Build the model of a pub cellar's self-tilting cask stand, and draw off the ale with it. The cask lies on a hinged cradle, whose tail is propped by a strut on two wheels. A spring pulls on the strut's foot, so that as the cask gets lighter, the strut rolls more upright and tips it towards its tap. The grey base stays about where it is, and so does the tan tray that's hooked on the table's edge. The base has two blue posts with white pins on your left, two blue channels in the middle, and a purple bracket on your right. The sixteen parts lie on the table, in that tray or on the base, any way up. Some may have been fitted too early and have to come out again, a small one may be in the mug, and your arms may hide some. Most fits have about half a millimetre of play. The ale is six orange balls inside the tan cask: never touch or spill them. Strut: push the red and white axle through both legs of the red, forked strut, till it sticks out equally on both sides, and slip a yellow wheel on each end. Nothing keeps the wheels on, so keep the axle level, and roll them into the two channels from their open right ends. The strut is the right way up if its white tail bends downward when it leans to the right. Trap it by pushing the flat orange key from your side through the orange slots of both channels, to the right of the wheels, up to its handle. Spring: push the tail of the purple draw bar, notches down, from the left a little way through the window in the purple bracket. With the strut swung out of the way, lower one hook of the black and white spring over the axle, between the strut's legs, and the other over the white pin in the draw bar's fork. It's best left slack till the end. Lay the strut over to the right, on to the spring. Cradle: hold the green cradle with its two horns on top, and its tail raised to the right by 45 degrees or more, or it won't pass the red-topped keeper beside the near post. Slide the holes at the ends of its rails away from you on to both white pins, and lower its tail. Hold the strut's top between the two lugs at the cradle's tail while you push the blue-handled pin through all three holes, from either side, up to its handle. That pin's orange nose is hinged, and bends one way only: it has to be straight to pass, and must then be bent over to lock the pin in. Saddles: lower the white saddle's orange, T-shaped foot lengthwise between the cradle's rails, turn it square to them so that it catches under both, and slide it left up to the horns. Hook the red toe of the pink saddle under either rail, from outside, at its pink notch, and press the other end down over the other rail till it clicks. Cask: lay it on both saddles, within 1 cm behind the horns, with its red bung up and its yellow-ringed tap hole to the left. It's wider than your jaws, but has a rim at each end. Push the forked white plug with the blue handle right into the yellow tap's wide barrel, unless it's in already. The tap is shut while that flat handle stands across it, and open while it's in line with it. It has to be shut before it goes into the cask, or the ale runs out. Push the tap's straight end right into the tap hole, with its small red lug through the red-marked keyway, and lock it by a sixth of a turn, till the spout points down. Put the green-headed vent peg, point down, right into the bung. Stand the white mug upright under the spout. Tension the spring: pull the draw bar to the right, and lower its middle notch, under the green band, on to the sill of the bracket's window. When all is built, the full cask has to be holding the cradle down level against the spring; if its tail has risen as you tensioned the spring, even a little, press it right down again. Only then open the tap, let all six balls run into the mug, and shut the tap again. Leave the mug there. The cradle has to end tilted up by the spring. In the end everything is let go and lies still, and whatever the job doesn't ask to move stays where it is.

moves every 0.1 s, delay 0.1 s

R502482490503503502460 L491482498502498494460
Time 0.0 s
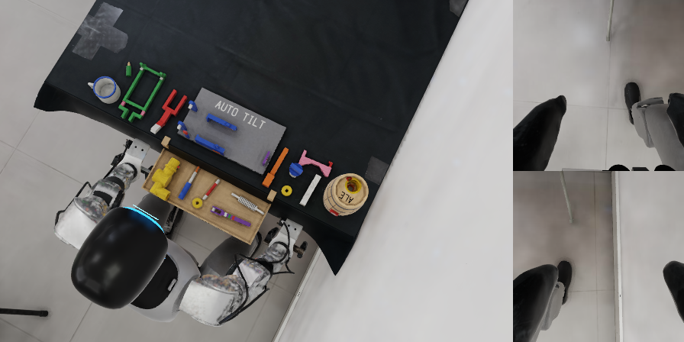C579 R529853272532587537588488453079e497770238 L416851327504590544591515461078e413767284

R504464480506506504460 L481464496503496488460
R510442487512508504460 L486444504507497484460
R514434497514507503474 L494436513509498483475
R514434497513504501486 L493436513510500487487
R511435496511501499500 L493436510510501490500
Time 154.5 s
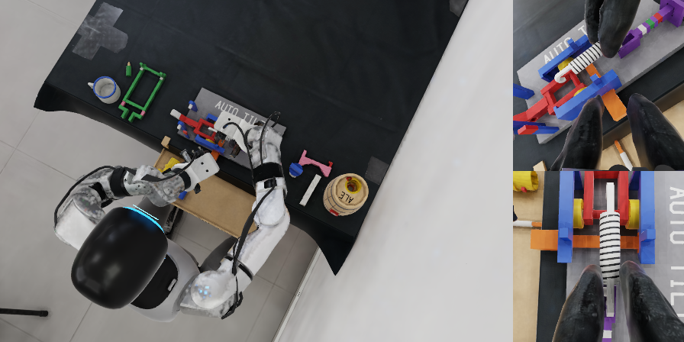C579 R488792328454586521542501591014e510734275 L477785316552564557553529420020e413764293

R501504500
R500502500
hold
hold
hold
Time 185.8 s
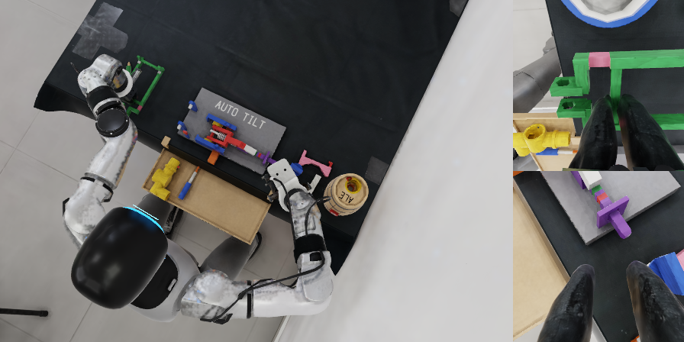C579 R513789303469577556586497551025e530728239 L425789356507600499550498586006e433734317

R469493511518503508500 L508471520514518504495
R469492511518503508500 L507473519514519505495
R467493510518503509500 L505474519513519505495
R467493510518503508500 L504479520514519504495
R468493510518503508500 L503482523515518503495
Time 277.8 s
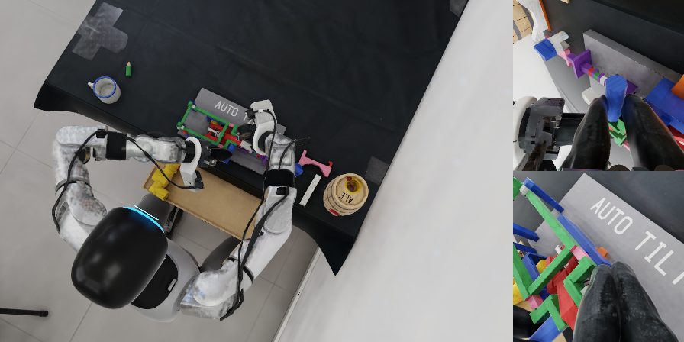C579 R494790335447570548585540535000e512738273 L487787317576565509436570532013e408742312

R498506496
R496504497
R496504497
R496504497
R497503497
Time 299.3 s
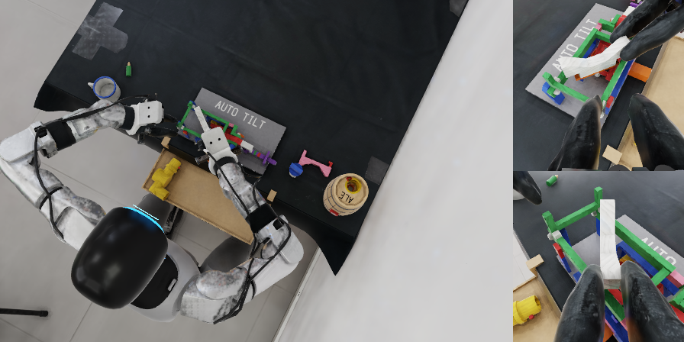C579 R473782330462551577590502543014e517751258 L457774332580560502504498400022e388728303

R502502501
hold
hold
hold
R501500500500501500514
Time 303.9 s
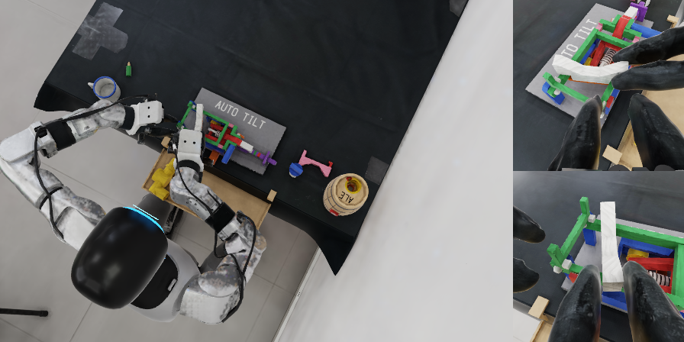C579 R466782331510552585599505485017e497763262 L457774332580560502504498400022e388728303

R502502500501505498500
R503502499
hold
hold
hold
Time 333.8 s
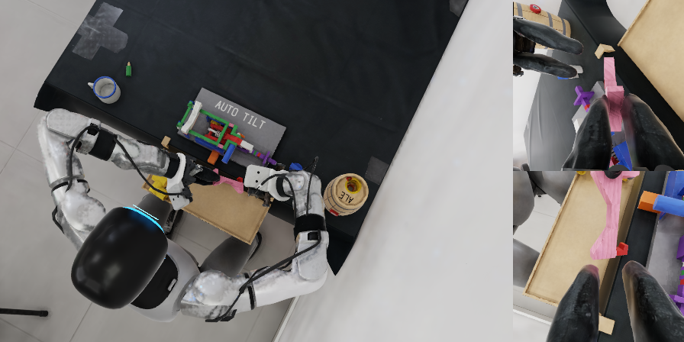C579 R499783298434574510516501599019e529730249 L479779300581556483442577472011e406726315

R497500508511508503500 L491491505486493487490
R496500511514512505500 L492491506486492487490
R493499512515511505500 L492492507486491487490
R494498513516511505500 L493492508486490488490
R494498513516512505500 L494492509486490488490
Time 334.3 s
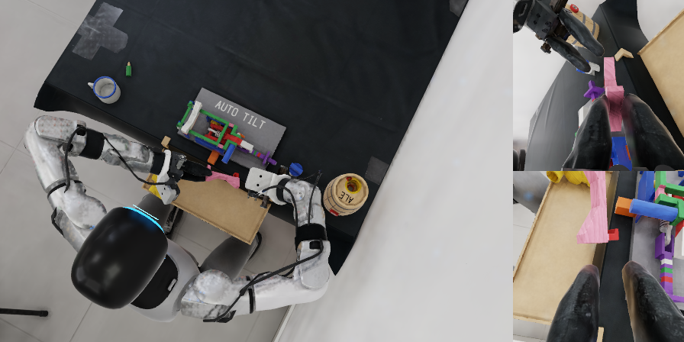C579 R499783302434567534532484594019e529732245 L476776302592535484462579452011e400728313

R494498513516512505500 L494492510486489488490
R494498512516511505500 L494493510486488489490
R495498512516511504500 L495493509486488489490
R495498511516511504500 L496494509486487489490
R495498511516511504500 L497494509486487490490
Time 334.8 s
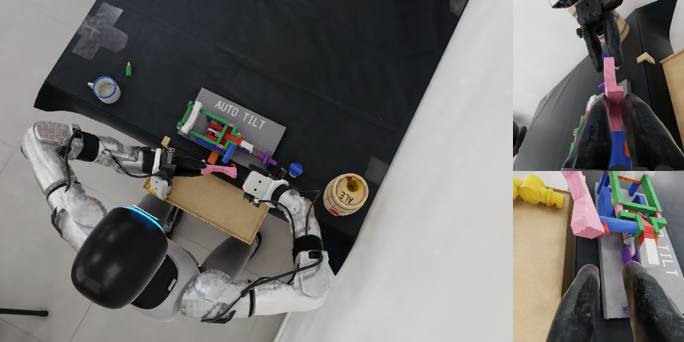C579 R497782308439551560551468579019e529735241 L473773306598517495484573433011e398732311

R494498511516511504500 L497495510486486491490
R493498511516511504500 L498495510486486491490
R493498511516511504500 L498496510486486492490
R493498511516511504500 L498496510486485492490
R495499510516511504500 L498497510486485493490e496512493
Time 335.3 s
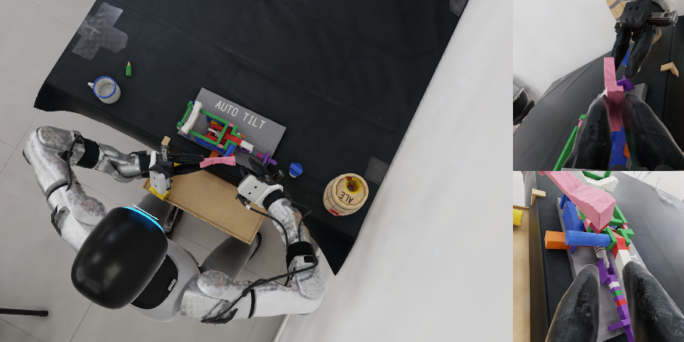C579 R496781313449530581567455559019e528741239 L473771310599505513508560420011e398736309

R496499506510507502500 L499497509486484493490
R497500501505502501500 L501496510487484493490
R497501499 L502496510487484493490
R496502498 L500499509487484494490
R495502497 L500499509487484495490
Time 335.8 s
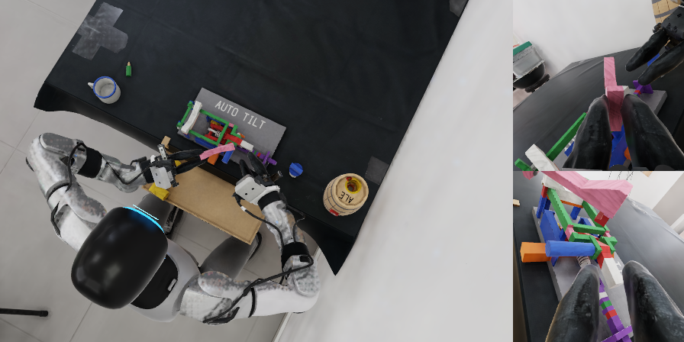C579 R496781315455521587572452550019e526745240 L473770314594499535533542415012e397741307

R495502497 L501500508487484496490
R495502497 L502500508486484497490
R497501498 L502501507486484497490
R498501499 L502502508487483498490
L503502507487483498490
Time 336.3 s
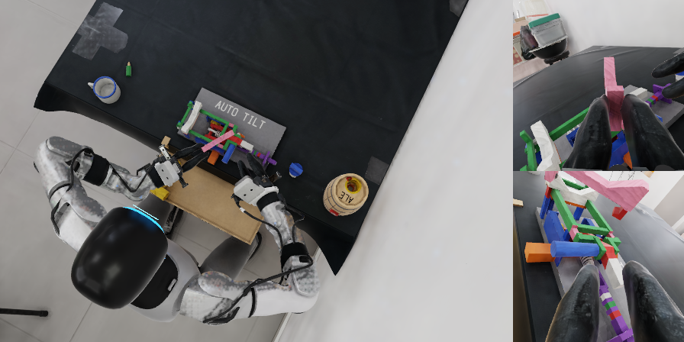C579 R495781315454521586572452550019e526745239 L474769319582501557555525420012e400745307

L503503507487483499490
L503503507487484499490
L504503507487484500490
L505502507487484500490
L507502506487484500490e516517493
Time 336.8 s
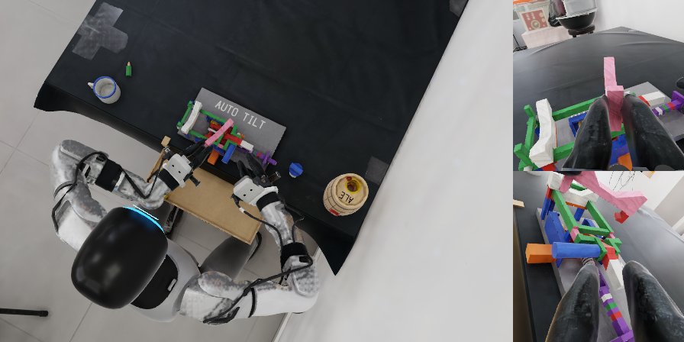C579 R495781315454521586572452550019e526745239 L477770322566512575574510433012e406751306

L507503506488484501490e517518491
L508503507489485501490
L507502507491487502490
L505503505493491502490
L504503503495494501490e508511490
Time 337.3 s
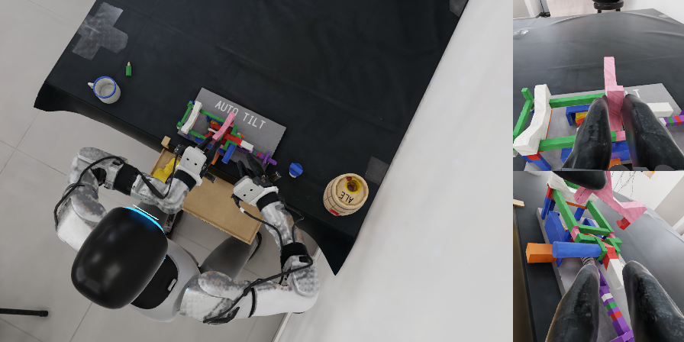C579 R495781315454521586572452550019e526745239 L480771325549524584586502449012e414757303

L505503502497496501490e506512488
L506501502498496500490
L506498502499497500490
L506500501498497500490
L506501500497498500490e507509490
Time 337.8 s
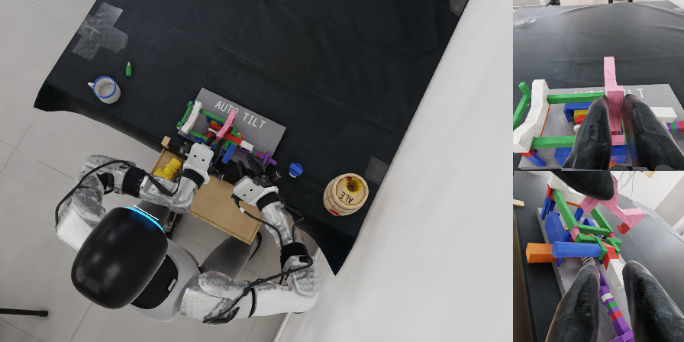C579 R495781315454521586572452550019e526745239 L482772327543528586589501455012e417760300

L505502499e505510488
L503500499
L502497500
L502498498
L502499497
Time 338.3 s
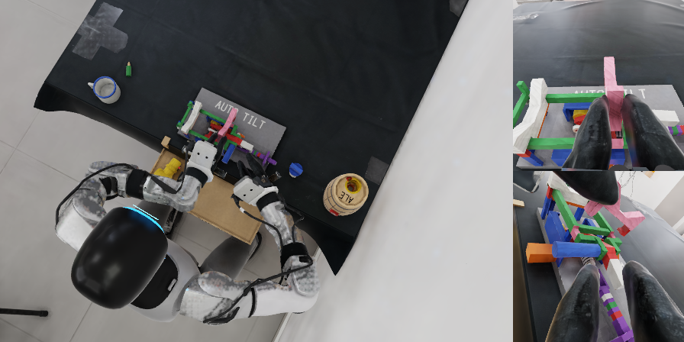C579 R495781315454521586572452550019e526745239 L483772327541530586590501457012e418762298

L502499497
L501499497
L501500498
hold
hold
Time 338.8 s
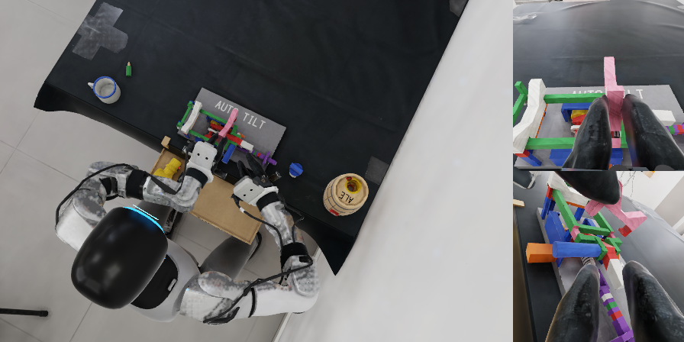C579 R495781315454521586572452550019e526745239 L483772327542530586590500456012e418762298

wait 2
L500503500499499501490
L500505500
L500507501498499501490
L499508501e498506490
L500507501498500501490e498507489
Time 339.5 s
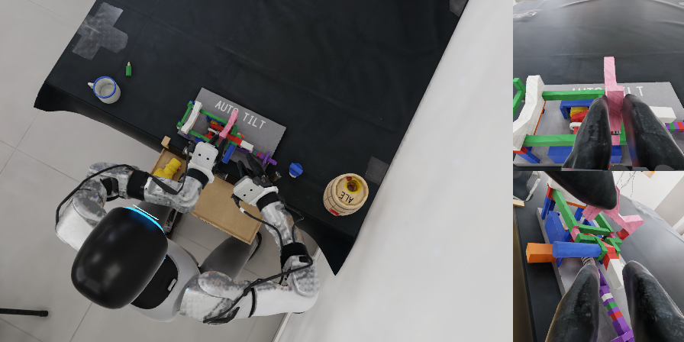C579 R495781315454521586572452550019e526745239 L483774326541532585590500456012e419763297

L500505503
L500502504
L499501502
L499501501
hold
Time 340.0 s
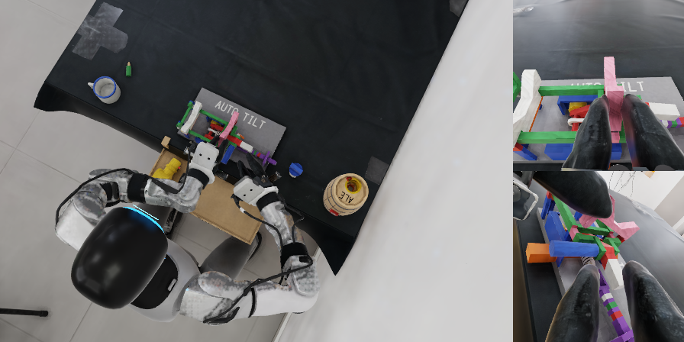C579 R495781315454521586572452550019e526745239 L483776327541533585590501456012e418764295

hold
hold
L499500501499500500490
L499501501
hold
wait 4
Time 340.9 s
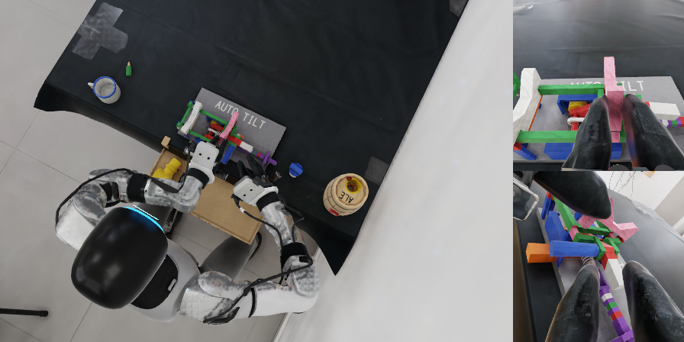C579 R495781315454521586572452550019e526745239 L483776327541533585590500456012e418764295

hold
L499500500
hold
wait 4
L499501500499501500490
L499503500
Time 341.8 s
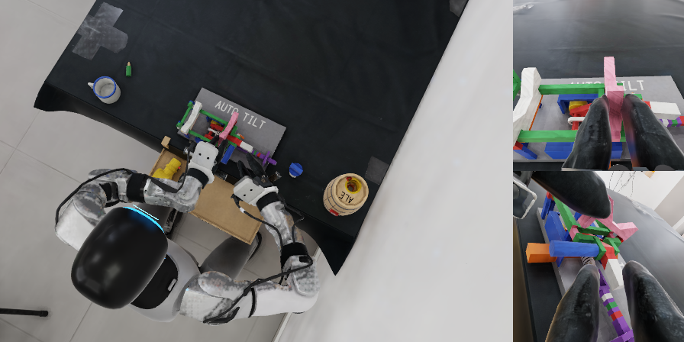C579 R495781315454521586572452550019e526745239 L483776327542534585590500456012e418764294

L499505500
L500506499
L500504500e500504493
Le500504494
hold
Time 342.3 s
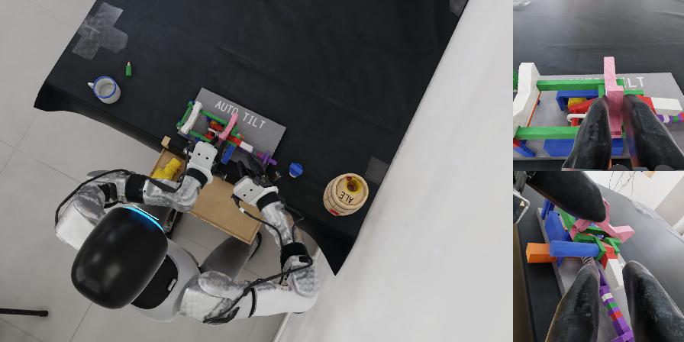C579 R495781315454521586572452550019e526745239 L483777327542534584590499455012e417765294

hold
hold
hold
L499502499504500499490
L499503497506500498490
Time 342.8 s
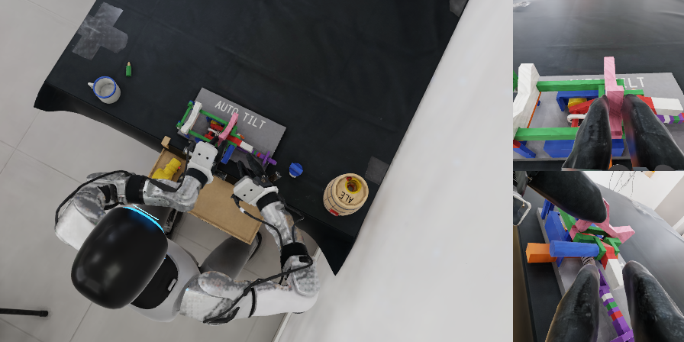C579 R495781315454521586572452550019e526745239 L483777327542533584589500455012e417765293

L499503497506500498490
L500503498503500499490
L500504498
L500504498
L499504498
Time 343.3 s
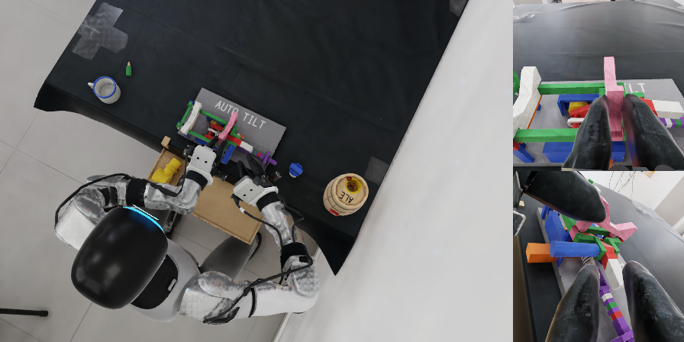C579 R495781315454521586572452550019e526745239 L483777327543526587590500456012e416766292

L499504498
L500504498
L500503498
L500503498
L500503499
L499502499
L499502499
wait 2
L500502499
L500502499
L500503498499500502490
L500504498
L500504498
